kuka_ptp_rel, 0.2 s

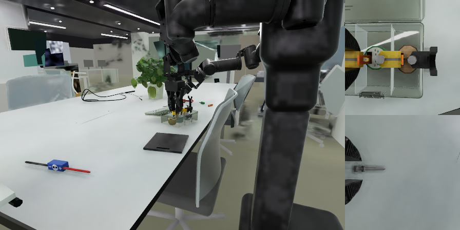R joints -34 -58 40 -87 -46 35 25, 570 -321 33, 57 43 -71, 60 -80 0, 27. L joints -90 20 -102 -104 18 62 -61, 421 11 67, -2 -3 -100, -94 34 1, 24. Camera 89 833 297, 38 -89 -28, -92 -39 -1

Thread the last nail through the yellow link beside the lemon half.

R: GRIP(27.1)
L: PTP_REL {A1 -0.04, A2 -0.05, A3 -0.03, A4 0.01, A5 0.05, A6 -0.03, A7 0.04}
L: GRIP(14.7)
